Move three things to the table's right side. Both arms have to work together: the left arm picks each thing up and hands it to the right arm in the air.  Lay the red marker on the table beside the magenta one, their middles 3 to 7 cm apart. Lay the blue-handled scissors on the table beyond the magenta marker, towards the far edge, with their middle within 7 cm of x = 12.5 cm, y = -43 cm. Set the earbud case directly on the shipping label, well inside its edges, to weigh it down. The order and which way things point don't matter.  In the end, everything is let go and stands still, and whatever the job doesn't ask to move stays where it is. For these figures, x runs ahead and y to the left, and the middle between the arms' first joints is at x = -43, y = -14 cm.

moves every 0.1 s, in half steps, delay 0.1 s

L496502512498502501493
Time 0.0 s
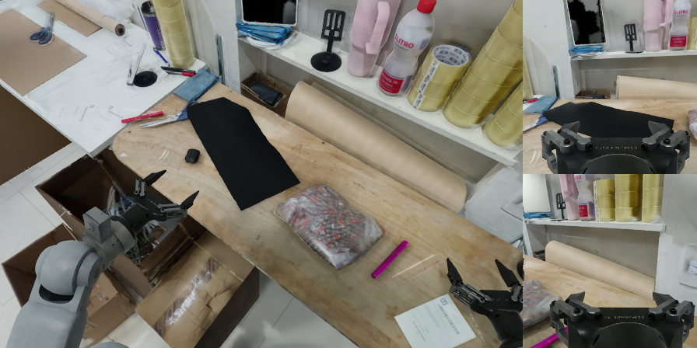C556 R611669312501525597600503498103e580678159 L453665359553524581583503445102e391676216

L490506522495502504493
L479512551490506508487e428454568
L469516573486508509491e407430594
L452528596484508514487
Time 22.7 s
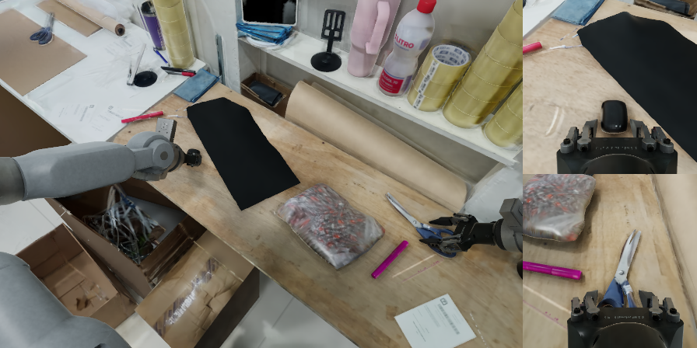C556 R608702339451578539562500578064e634593236 L446702401510582557598501481046e385590303

L499500498500500500460
L500500500500500500460
L500500500500500500460
R500490500 L502490499
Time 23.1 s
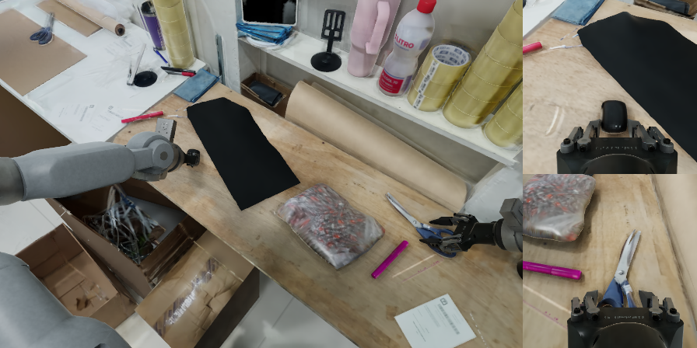C556 R608702339451578539562499578064e634593236 L446702401510582557598501481041e385590302

R500482500 L504482499
R494460502 L511460496500502500490
R488444502 L516446492500504500490
R465430509503494497500 L538438487501516502490
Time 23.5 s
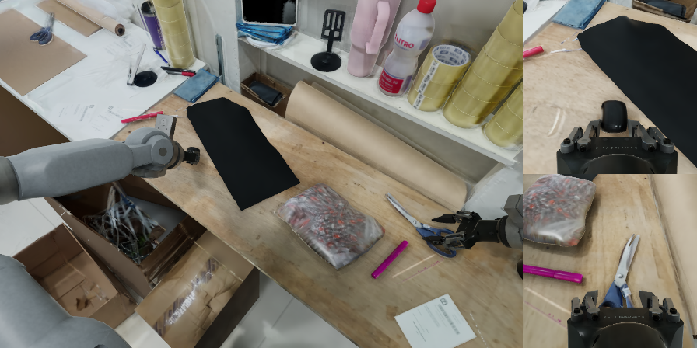C556 R608696340452578539562500578064e634591235 L447697400510582556598501480041e384588301

R445426512507490496500 L556440477501528504490
R415428517511484494500 L578446468504542507490
R398432523512482492500 L591456462506552511490
R385436523512480492500 L596464453506558511490e527452499
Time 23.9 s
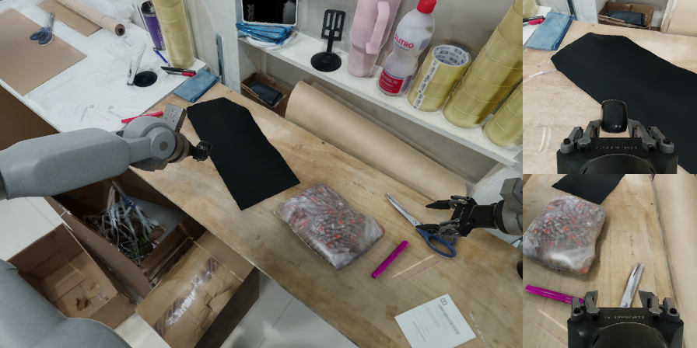C556 R596683343452578540556493582064e632585233 L459686395520582554591506458041e384584298

R384438524512480492500e485474518 L597462455507558508490e536444501
R385440523513480494500e484478520 L591464455508558510490
R384438524515480493500 L591466455509558510490
R385438521513480494500 L593464457511558507490
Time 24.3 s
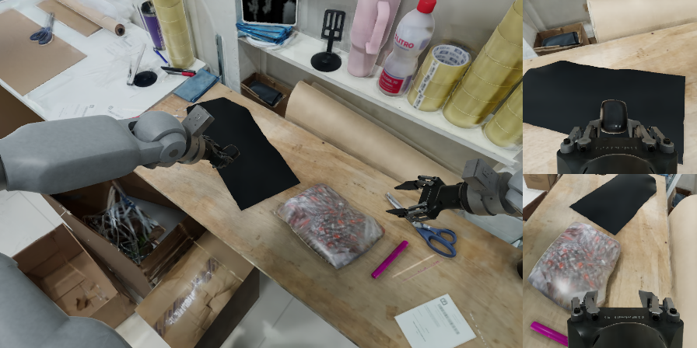C556 R574671348451577540545482588064e628579236 L479679385536581546564515424041e390575298

R382436520513480494500 L595464456510558505490e549450507
R387440522515482493500 L593464457510556505490e554452510
R387442522513480496500 L588464460512556504490
R396458522511484496500 L592464459513558502490
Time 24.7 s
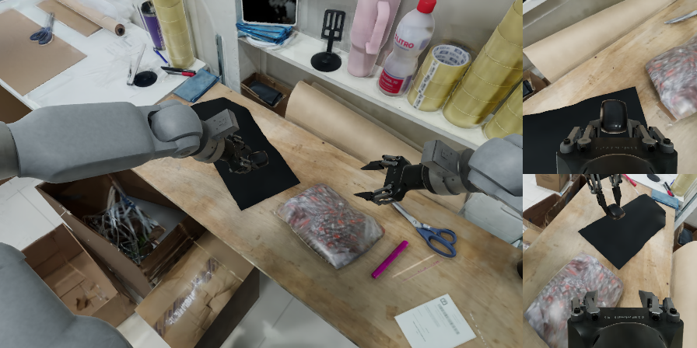C556 R552658353449576541532472591064e622572243 L498672376550580534526523406041e399567300

R404470528509488497500 L592464459513556502490
R423496521503492497500e475500546 L583468464511550501490
R440508522504494499500e481508544 L572472470510544499490
R461512515 L549482482506530500490e521504518
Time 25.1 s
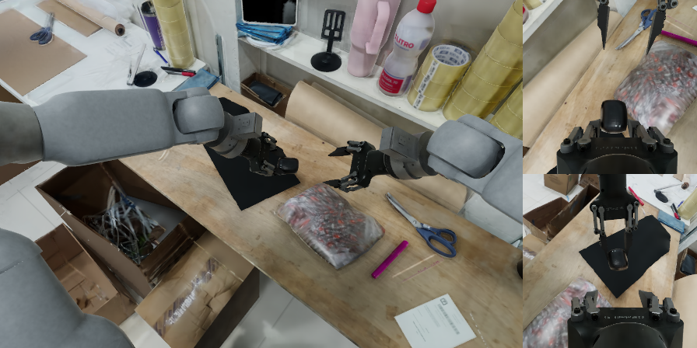C556 R535654358447574541524466591064e616569252 L516665367561577518488532406041e407564303

R473510509 L532486489504518501490
R487504506 L516492497502508499490
R494502502 L508496499
L502500499
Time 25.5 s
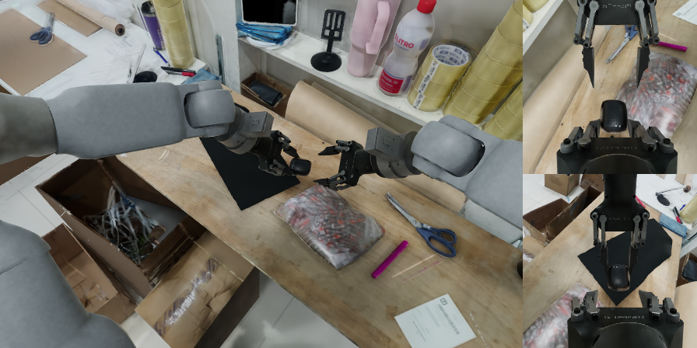C556 R530656359447574541523466591064e614570256 L522663365563577513477534409041e409564306

hold
hold
R489506506
R481514513
R475526519
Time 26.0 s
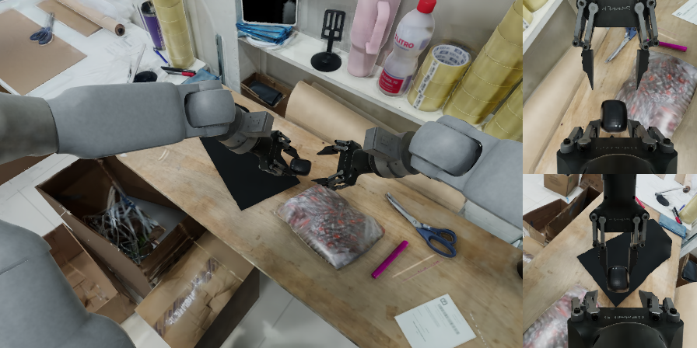C556 R529657360447574541523466591064e613571257 L522663365562577513477534409041e409564306

R471532522497500499500
R476528516
R483520512
R494510506500500500460
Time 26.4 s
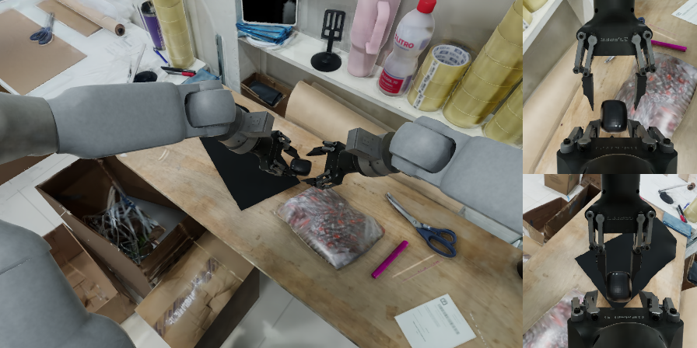C556 R524662364447575541523467591064e610572264 L522663365562577513477534409041e410564306

R497502503500500500460
R499498503500500500460
R498498501500500500460
R498498501500500500460
